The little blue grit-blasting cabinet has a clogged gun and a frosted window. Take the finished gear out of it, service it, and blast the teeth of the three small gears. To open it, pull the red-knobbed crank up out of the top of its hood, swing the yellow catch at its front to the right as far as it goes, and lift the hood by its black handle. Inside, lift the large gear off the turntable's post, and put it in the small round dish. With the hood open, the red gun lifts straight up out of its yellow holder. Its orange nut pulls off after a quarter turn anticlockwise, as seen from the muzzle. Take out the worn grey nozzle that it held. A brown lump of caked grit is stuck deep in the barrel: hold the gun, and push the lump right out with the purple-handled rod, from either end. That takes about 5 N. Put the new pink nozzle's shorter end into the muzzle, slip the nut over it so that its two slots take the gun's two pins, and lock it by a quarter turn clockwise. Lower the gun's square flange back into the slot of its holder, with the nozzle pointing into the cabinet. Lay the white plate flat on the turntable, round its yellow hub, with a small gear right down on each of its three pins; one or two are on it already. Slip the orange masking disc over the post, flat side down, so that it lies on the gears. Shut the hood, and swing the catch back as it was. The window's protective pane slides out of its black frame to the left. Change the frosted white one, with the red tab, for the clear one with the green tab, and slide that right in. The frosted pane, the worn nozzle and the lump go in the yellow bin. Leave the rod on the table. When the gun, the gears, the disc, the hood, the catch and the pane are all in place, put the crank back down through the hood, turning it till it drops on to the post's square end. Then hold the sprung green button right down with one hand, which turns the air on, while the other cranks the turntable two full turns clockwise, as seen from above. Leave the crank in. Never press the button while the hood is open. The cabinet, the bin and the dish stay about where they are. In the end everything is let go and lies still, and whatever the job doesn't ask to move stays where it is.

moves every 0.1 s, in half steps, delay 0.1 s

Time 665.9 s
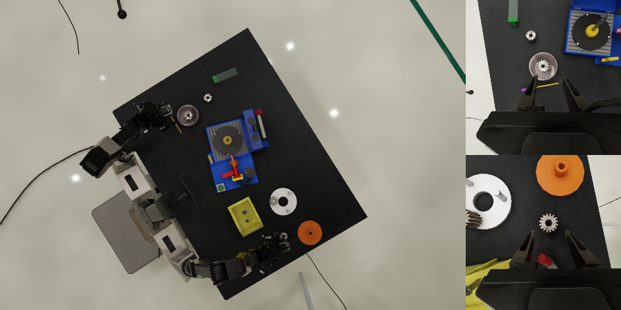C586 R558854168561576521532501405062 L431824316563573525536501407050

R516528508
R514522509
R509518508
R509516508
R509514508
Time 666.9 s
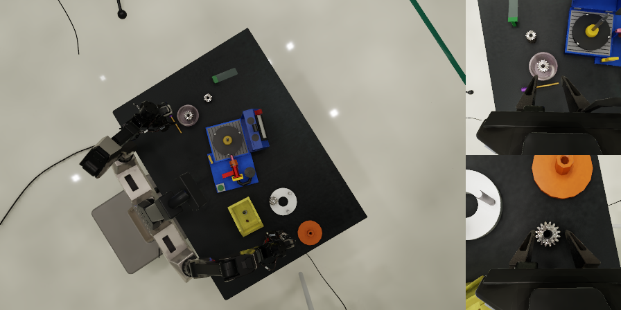C586 R564862169560577521533500405062 L431824316563573525536501407050

R500500507
R498500506
R500500504
hold
R499500502502500501460
R499502502500500500460
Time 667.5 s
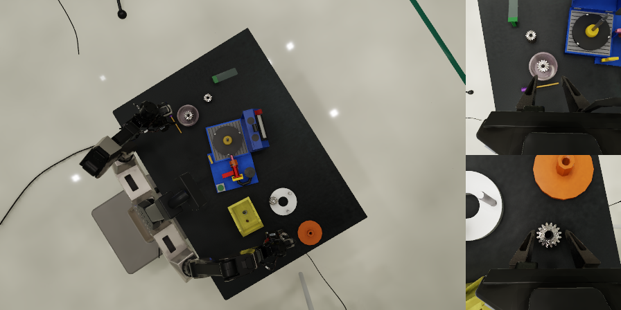C586 R564862169561577521533500405056 L431824316563573525536501407050

R500500500500500500460
R500500500500500500460
R500500500500500500460
R500500500500500500460
hold
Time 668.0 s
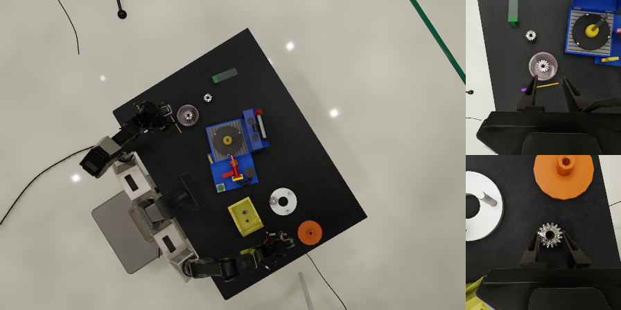C586 R564862170561577521533500405042 L431824316563573525536501407050

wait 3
R500486500
R500468500
R503444533503496495490
R516420569506490487490
R521422591509486482490
R518438587509488482490
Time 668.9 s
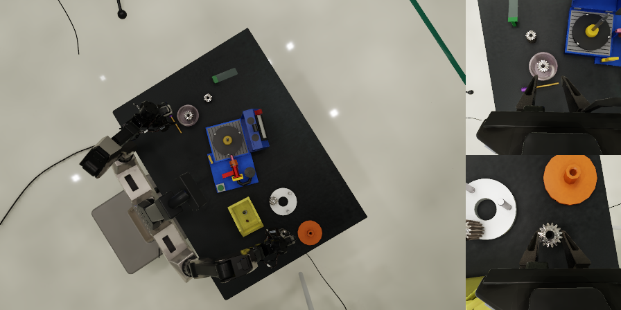C586 R563857174559578522534501406042 L431824316563573525536501407050

R515458578507490485490
R511470554506492490490
R511474557507492488490
R513476565507492488490
R513472584509488486490
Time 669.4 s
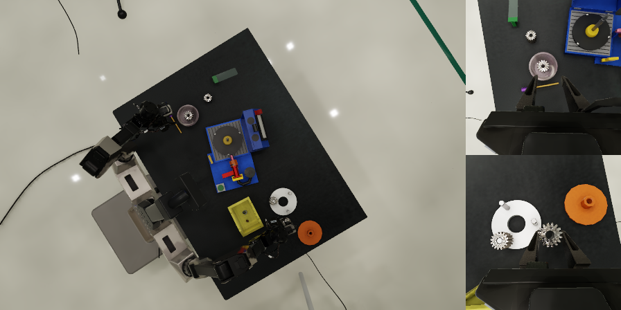C586 R566849190564571530541501409042 L431824316563573525536501407050

R513476558507492488490
R513482558507492488490
R515486566506492487490
R514486580509490486490
R512488560507492488490
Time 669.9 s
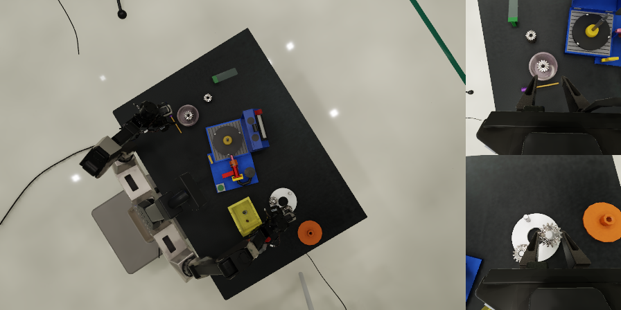C586 R567847207566565539549503413042 L431824316563573525536501407050

R512496545506494490490
R512500541504496490490
R509500541505494492490
R508496536505494492490
R509492527505496492490
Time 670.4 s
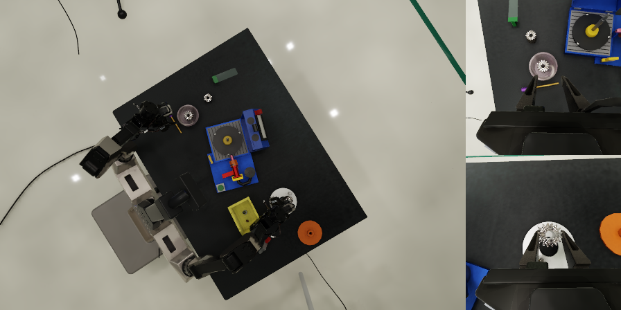C586 R569850217567561543553503415042 L431824316563573525536501407050

R508490524504498493490
R508488521504498493490
R508488521504498493490
R508486517503498492490
R507490511503498492490
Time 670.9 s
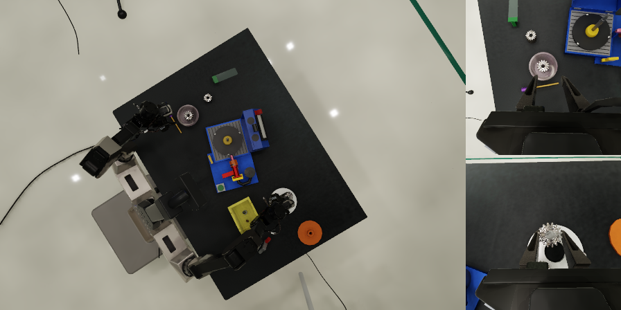C586 R569852221567559545554503416042 L431824316563573525536501407050

R507492507503500495490
R507490504
R505488503
R505484503
R505482503503500495490
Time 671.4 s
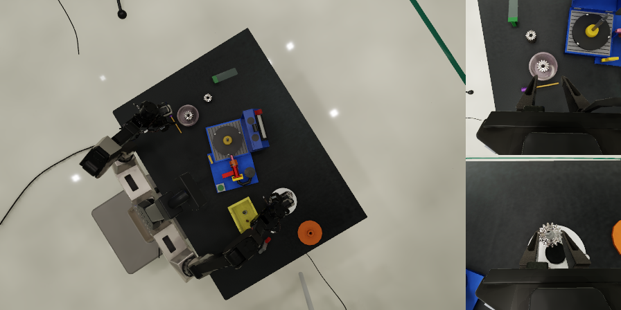C586 R569853222567559546555503416042 L431824316563573525536501407050

R507482504503500495490
R507482504503500495490
R505484503
R503486502
R503490502
R502496501
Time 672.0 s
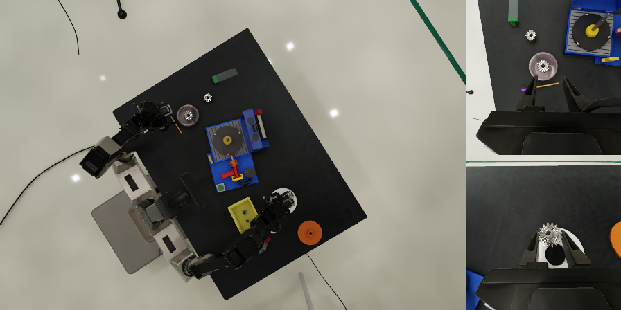C586 R570851222568557546555503416042 L431824316563573525536501407050

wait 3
R499506502
R497512501498498499490
R497516501
R496522500
R496522500
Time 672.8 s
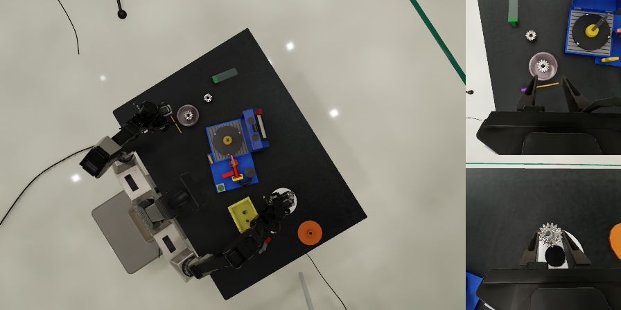C586 R570851223569556547555502417042 L431824316563573525536501407050

R497518501
R498514499
R500510500
R502508501
R503508502
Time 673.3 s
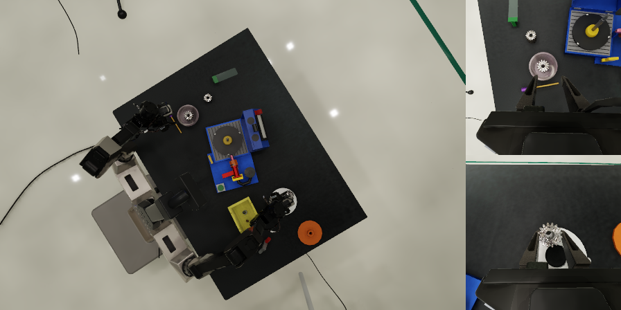C586 R570853223569556546555502417042 L431824316563573525536501407050

R505508503
R505510503
R503510502
R503508502
R502508501497500505490
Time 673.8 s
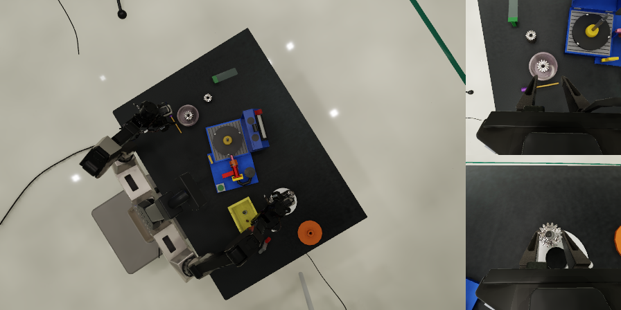C586 R571854224569556547555502417042 L431824316563573525536501407050

R502510501496500507490
R502510501493500512490
R503510502489500514490
R503510502487500518490
R503510502484500521490
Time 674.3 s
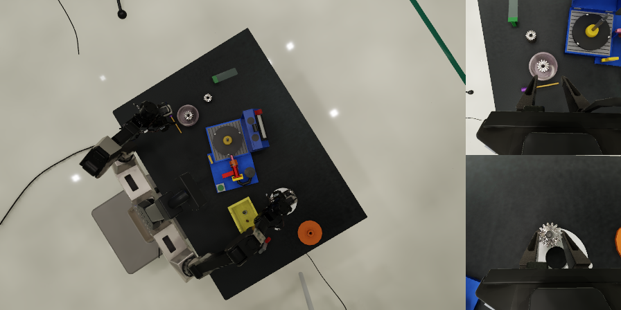C586 R572855224563564543555501417042 L431824316563573525536501407050

R503508502484500521490
R503508502484502521490
R502508501491502514490
R501508503
R500508500
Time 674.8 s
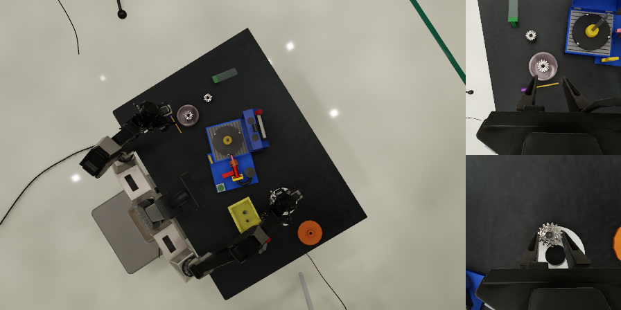C586 R572856224554577535555499417042 L431824316563573525536501407050

R500506500
R500504500
R500504500
hold
hold
hold
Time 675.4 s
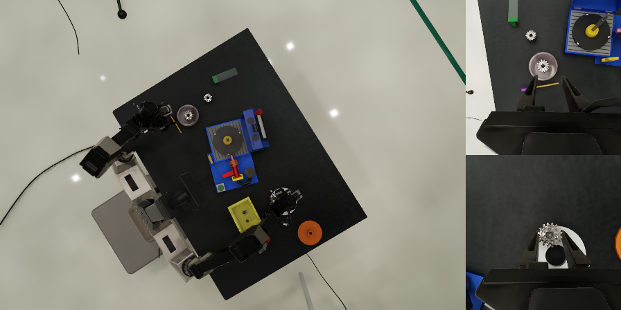C586 R572857225553577535555500417042 L431824316563573525536501407050

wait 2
R500506500
R500512500
R500514500
R498518499
R498518499
R498518499
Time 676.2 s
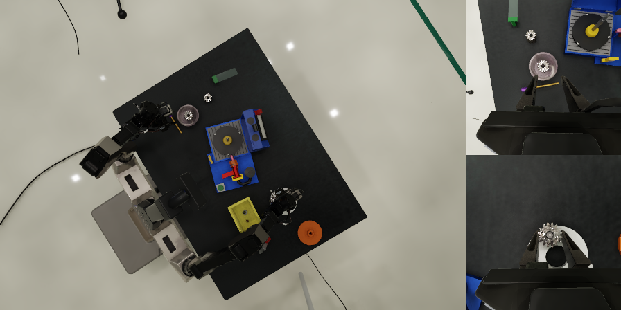C586 R572859225554577535555500416042 L431824316563573525536501407050

R498512499
R498508499
R498504499
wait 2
R498502499499500502514
R498502499499500502512
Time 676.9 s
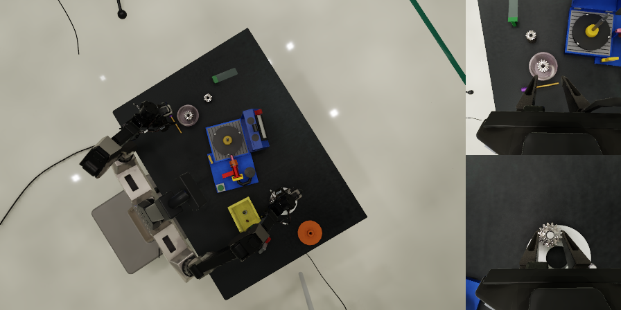C586 R572860225554577535555500416042 L431824316563573525536501407050

R498502499499500502510
R497508498
R497508498
R497506498
R497504498
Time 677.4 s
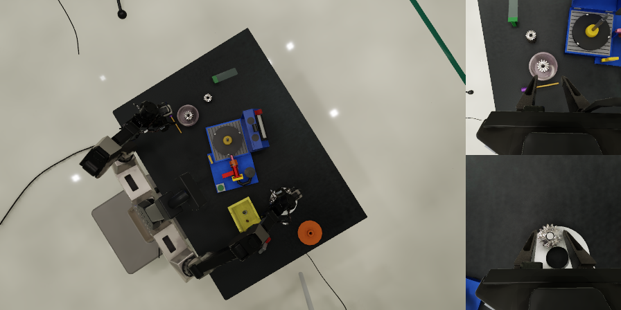C586 R573859225554576535555500416053 L431824316563573525536501407050

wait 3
R490468494
R480436487
R481424478503500495500
R485430474507500493500
R483458452505500492500
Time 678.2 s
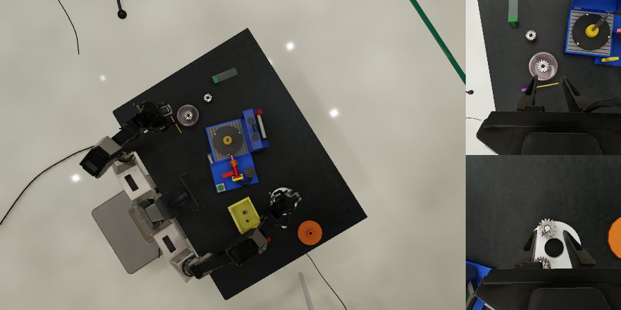C586 R569851222554576536555500416053 L431824316563573525536501407050

R484472431506502490500
R488482436504504490500
R489486439505502489500
R489494443505500489500
R486502439503502492500
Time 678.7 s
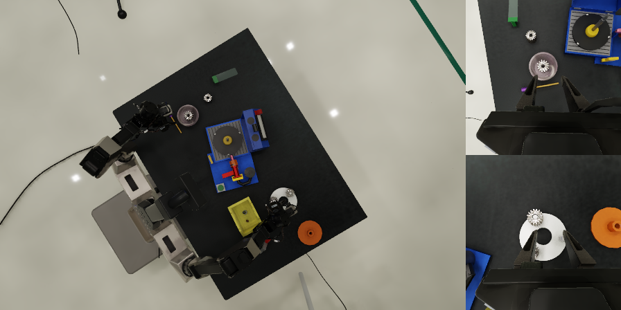C586 R566847209559570539554501416053 L431824316563573525536501407050

R492500464502502494500
R496508476
R498516480500500496500
R497522479502500497500
R497518482
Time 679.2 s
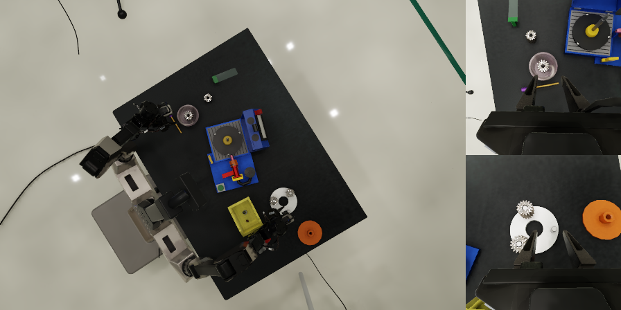C586 R564848202563567540553501415053 L431824316563573525536501407050

R498518485
R498516485
R497516486499500497500
R499514487
R499514487
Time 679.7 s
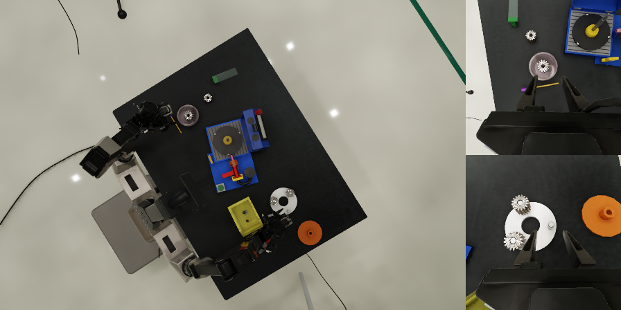C586 R564851199564565541553502415053 L431824316563573525536501407050

R501510491
R502506494
hold
hold
hold
hold
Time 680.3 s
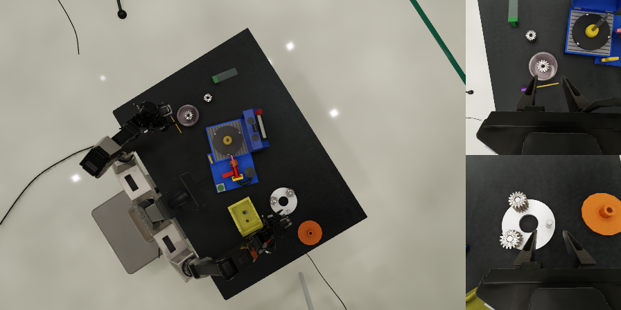C586 R564853198564565541553501415053 L431824316563573525536501407050

hold
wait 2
R505508503500500500480
R513516506500500500480
R518526509500500500489
R521524511
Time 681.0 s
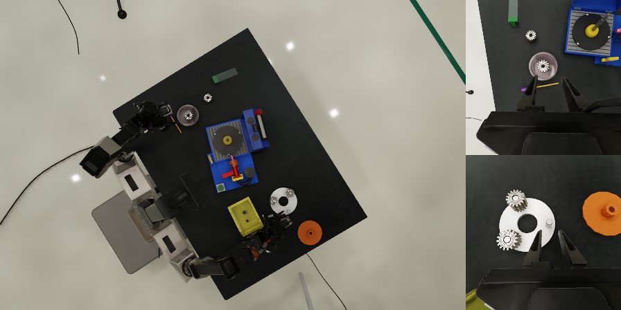C586 R565855198564566540553501415034 L431824316563573525536501407050

R519520512
R517516511
R515512510
R512510510
R511508509
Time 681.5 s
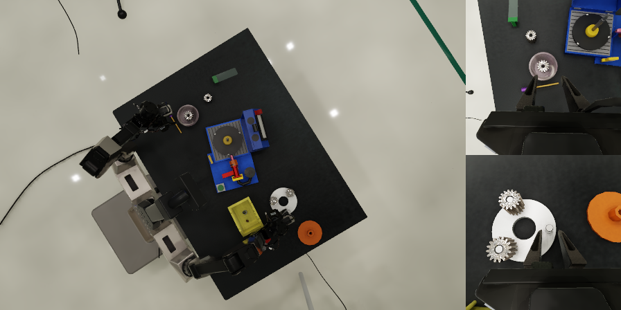C586 R568860200564566540553501415034 L431824316563573525536501407050

R511508509
R511508509
R507504507
R503500507
R501496506
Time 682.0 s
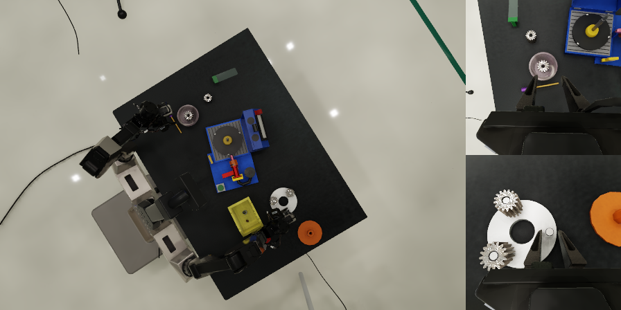C586 R570862201563566540553501415034 L431824316563573525536501407050

R501496506
R501496503
R501496503
R501496503
hold
R501498503500500500467
R499500502500500500467
R499500502500500500480
R500500500500500500488
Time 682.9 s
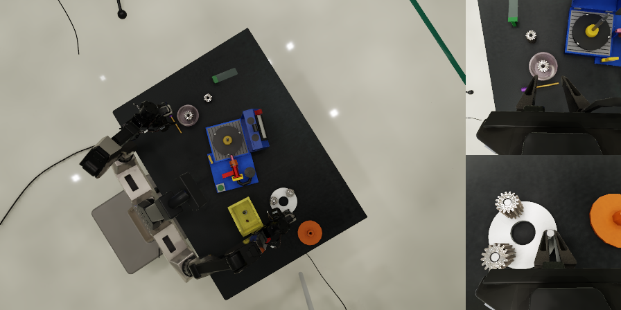C586 R570861201564566540553501415014 L431824316563573525536501407050

R498502499499500502488
R498502499500500500488
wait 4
R500474500
R500448500
R498426503500498500490
R503402514503494495490
R489368533509488489490
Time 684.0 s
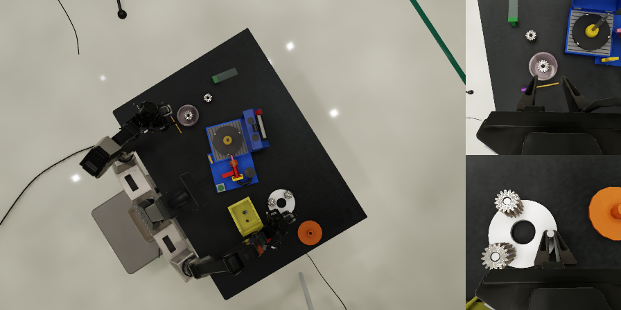C586 R567860199558573536553499415014 L431824316563573525536501407050

R478338550513482482490
R488360549517484480490
R469372549519488481490
R442388544511492486490
R422402545511490490490
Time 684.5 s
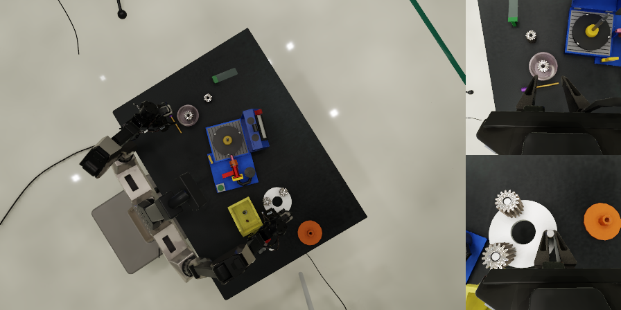C586 R558843204556572540560498420014 L431824316563573525536501407050

R428410547517490487490
R442418536516496486490
R463432529516498489490
R461434532518498490490
R455434531516502489490
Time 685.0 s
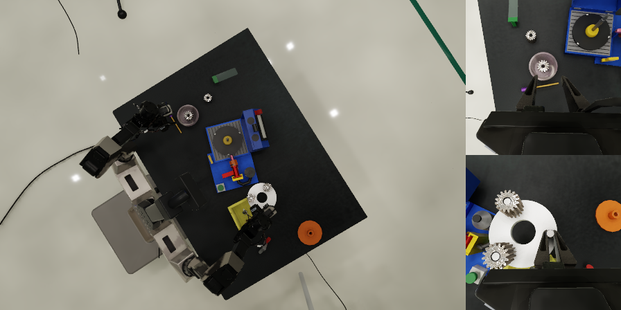C586 R541836210554572543565496424014 L431824316563573525536501407050

R439434537517498492490
R457438534520498494490
R461440532519500493490
R455440533517502492490
R437440543519498496490
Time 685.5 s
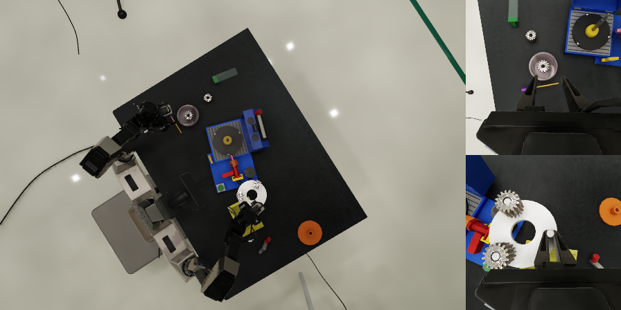C586 R528832214556571542565493424014 L431824316563573525536501407050

R456446536520498498490
R468452544518500497490
R468454555518502497490
R456456574519498500490
R469462561518498502490
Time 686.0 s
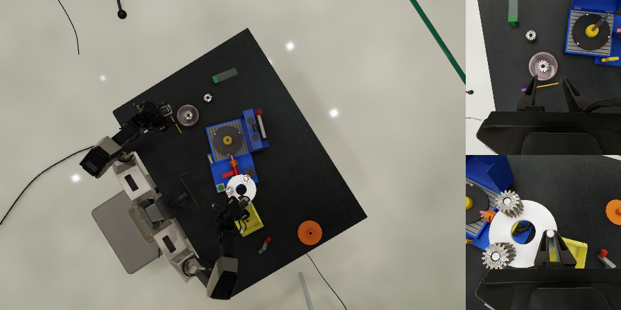C586 R515828222556570545568493427014 L431824316563573525536501407050

R484468563516500501490
R492468573517500499490
R486468590519498500490
R488468571518500502490
R497470569516500501490
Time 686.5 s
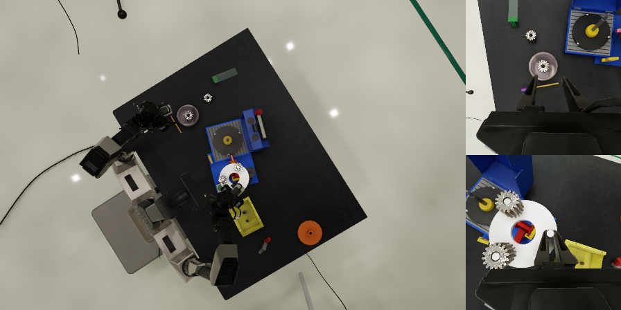C586 R508828236553570549572494431014 L431824316563573525536501407050

R500470578516500501490
R498470593518500502490
R497470572515500502490
R496472571515498502490
R496468578516498501490
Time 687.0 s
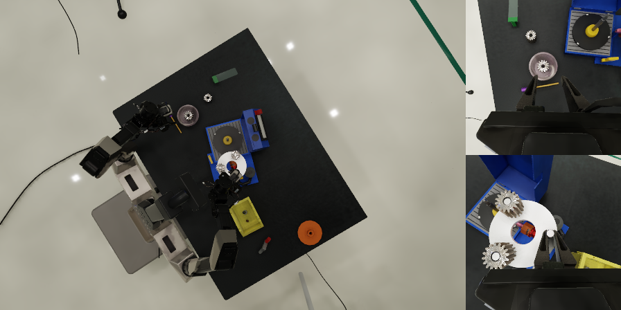C586 R506830250551570550574493433014 L431824316563573525536501407050

R495464594518498502490
R496464571518500502490
R496466571518500502490
R496464578516498501490
R495460594519498503490
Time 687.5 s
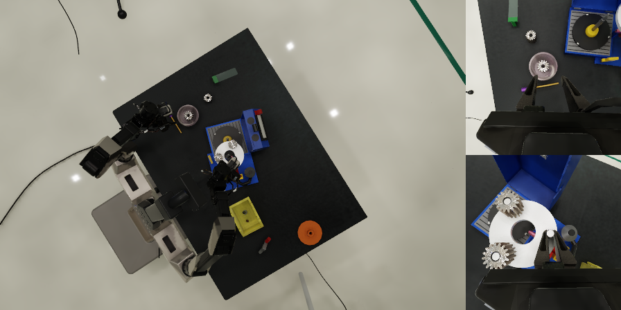C586 R503833264549570551577493437014 L431824316563573525536501407050

R495460572518500505490
R495472568517500503490
R496480573516498501490
R499478573519500503490
R503492544517502503490
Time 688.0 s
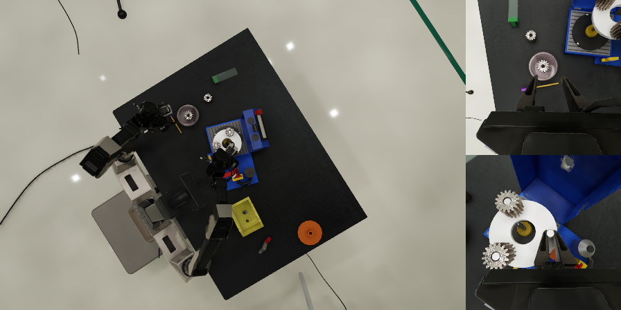C586 R501836279546570554580494440014 L431824316563573525536501407050

R511504521515504502490
R517504511516506501490
R517496511518506502490
R515484514518506502490
R514466516521506501490
